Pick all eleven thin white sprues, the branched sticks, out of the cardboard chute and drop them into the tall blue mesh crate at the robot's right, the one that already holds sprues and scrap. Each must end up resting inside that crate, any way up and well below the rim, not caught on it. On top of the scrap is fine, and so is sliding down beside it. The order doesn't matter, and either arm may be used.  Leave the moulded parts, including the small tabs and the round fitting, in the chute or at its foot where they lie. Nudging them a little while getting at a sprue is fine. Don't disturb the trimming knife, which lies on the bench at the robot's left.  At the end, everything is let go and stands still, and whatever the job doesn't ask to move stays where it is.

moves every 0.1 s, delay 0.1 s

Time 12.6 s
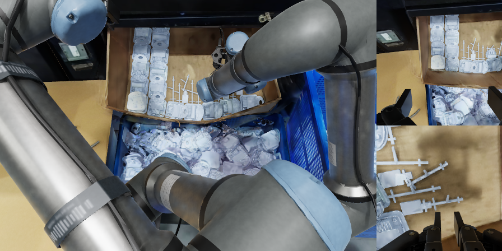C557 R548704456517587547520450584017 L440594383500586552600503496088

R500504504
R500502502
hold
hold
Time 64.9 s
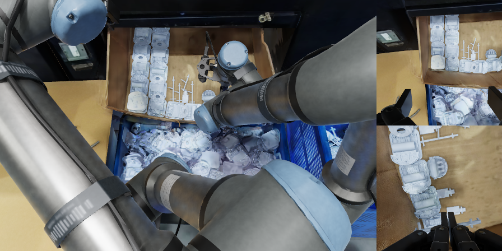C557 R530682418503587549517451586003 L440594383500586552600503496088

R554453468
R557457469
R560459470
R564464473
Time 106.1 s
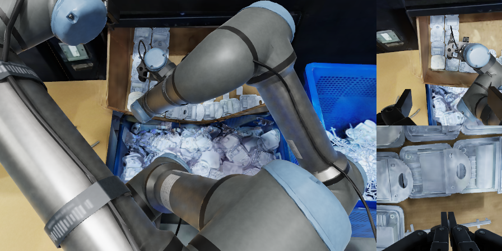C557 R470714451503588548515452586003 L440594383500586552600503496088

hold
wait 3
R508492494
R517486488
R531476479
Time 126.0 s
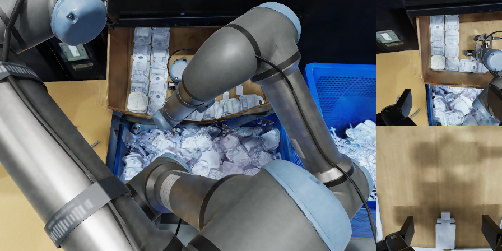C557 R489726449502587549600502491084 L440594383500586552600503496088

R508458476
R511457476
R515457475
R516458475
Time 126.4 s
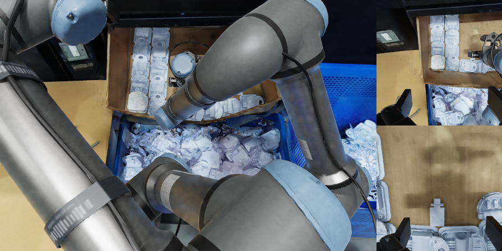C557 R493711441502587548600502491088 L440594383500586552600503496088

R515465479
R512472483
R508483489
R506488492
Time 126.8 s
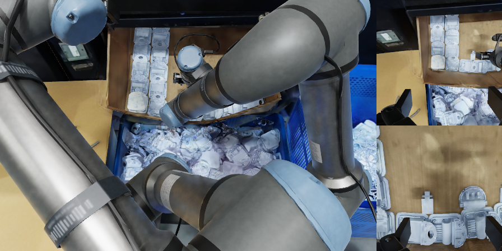C557 R498699434502587549600502491088 L440594383500586552600503496088

R502495496
R501498498
hold
hold
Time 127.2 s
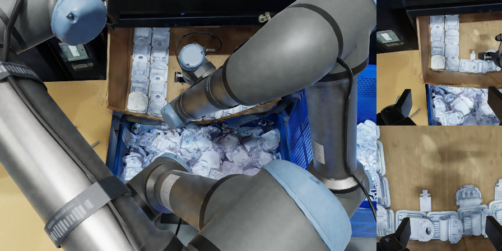C557 R500697433502587549600502491088 L440594383500586552600503496088

hold
hold
hold
hold
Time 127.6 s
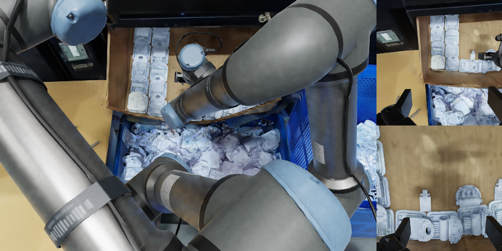C557 R500697433502587549600502491088 L440594383500586552600503496088

hold
hold
hold
hold
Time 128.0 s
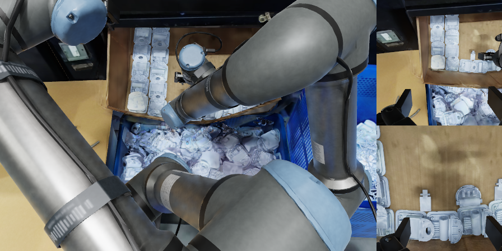C557 R499697433502587549600502491088 L440594383500586552600503496088

hold
hold
hold
hold
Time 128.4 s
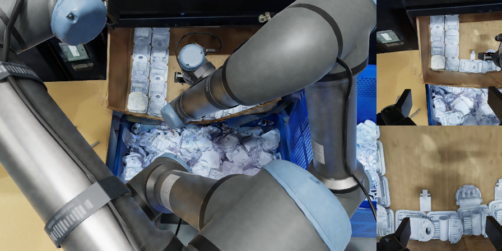C557 R499697433502587549600502491088 L440594383500586552600503496088

done
